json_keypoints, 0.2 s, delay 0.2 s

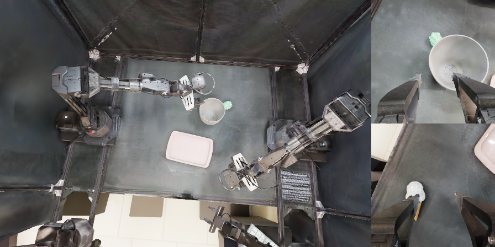R -201 -190 94, -17 31 -93, 88 47 0, 48. L 134 -27 168, 19 -70 -69, -96 -28 2, 44. Camera -266 21 1058, 29 2 -96, 8 -100 1
{"right": {"points": [-180.9, -227.5, 206.5, -231.1, -205.8, 94.3, -170.8, -173.7, 94.4]}, "left": {"points": [111.8, 57.1, 250.6, 103.6, -35.4, 168.1, 165.3, -17.7, 167.1]}}

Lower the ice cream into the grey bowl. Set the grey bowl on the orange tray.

{"right": {"points": [-194.7, -282.9, 190.1, -242.9, -259.0, 77.5, -181.2, -229.7, 78.0]}, "left": {"points": [123.2, 39.0, 224.2, 116.8, -53.6, 141.9, 177.4, -35.4, 141.0]}}
